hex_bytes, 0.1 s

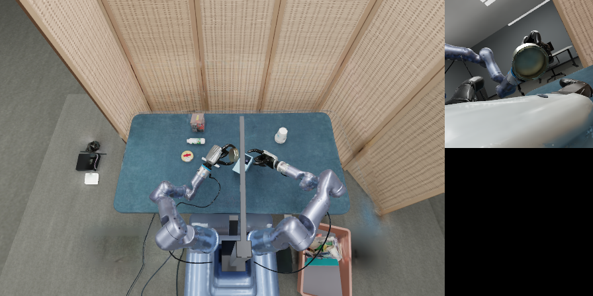R 150 1189 551, -96 -27 -8, -20 46 87, 98, tips -2 76 138, -9 157 140, -21 78 98, -34 85 78, -49 82 69. L 44 1172 561, 97 24 4, 12 -62 77, 73, tips -11 79 134, 0 142 143, 12 80 93, 28 85 80, 45 83 72. Camera 1411, -1 89 46, 100 1 0

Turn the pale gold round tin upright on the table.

7F981783382682B803021800800800800800800800800800800800800800800800800800800800800800B75800800800800800800800800800800800800800800800
